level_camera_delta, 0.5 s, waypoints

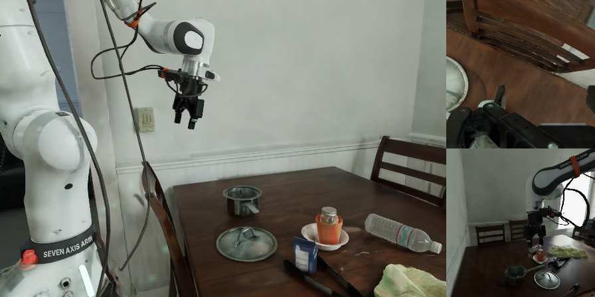R -141 117 909, -26 97 -2, -63 -15 77, 88. Camera 482, -1 21 98, 100 4 0

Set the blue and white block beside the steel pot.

R652642557491457486500
